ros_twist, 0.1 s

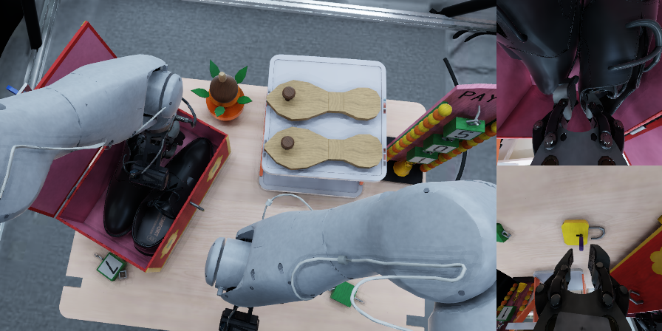R 229 8 80, 0 0 -100, 10 99 0, 29. L 464 212 94, -9 7 -99, 14 99 5, 5. Camera 230 0 943, 24 3 -97, 12 -99 0

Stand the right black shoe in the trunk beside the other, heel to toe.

right_twist: {linear: {x: 0.000, y: 0.000, z: 0.000}, angular: {x: 0.00, y: 0.00, z: 0.00}}
right_gripper: {position: 0.030}
left_twist: {linear: {x: 0.000, y: 0.000, z: 0.000}, angular: {x: 0.02, y: 0.03, z: 0.01}}
left_gripper: {position: 0.024}
